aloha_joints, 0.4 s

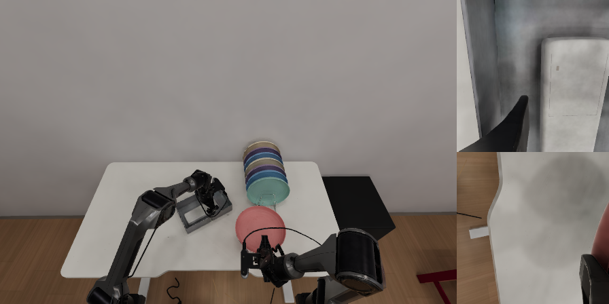R joints 69 89 -19 -69 30 42, 160 -155 140, 46 0 -89, 89 0 46, 4. L joints -30 143 -104 -1 53 27, 406 67 48, -2 -3 -100, -84 -54 3, 89. Camera -96 -31 1005, 66 0 -75, -1 -100 0
[-0.519, 2.496, -1.808, -0.015, 0.926, 0.472, 0.90, 1.209, 1.553, -0.324, -1.207, 0.523, 0.728, 0.04]

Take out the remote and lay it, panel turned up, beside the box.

[-0.514, 2.536, -1.805, -0.013, 0.868, 0.481, 0.80, 1.209, 1.553, -0.324, -1.207, 0.523, 0.728, 0.00]
